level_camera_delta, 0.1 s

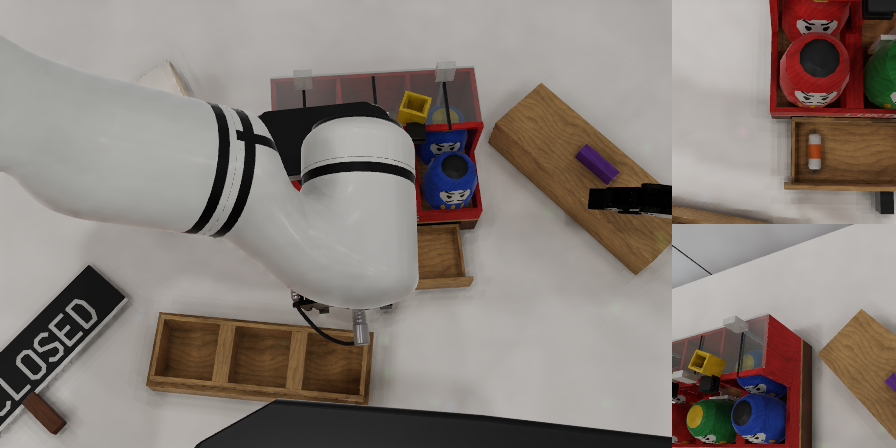R 253 625 263, -54 77 35, 84 54 11, 35. L 7 668 184, -1 99 11, 100 0 9, 30. Camera 764, 0 93 36, 100 0 0

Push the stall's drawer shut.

R525508522516467468499 L500519495507504499499
